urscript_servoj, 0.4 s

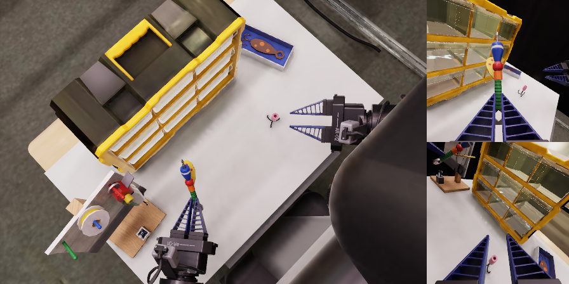R joints 30 -33 15 -85 -153 45 97, 203 -202 171, 75 62 -25, 66 -63 42, 30. L joints 7 42 -49 -81 8 -44 63, 230 89 189, 62 -78 -10, -72 -62 32, 11. Camera 178 82 1016, 14 -14 -98, -71 -71 0
servoj([0.5269, -0.5702, 0.2705, -1.4888, -2.6757, 0.7824, 1.6926]) # right
rq_move(182) # right
servoj([0.1228, 0.7412, -0.8579, -1.4115, 0.1333, -0.7760, 1.1043]) # left
rq_move(229) # left

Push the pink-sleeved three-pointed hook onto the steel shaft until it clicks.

servoj([0.3169, -0.3384, 0.2553, -0.9382, -2.8701, 0.8981, 1.8462]) # right
rq_move(255) # left
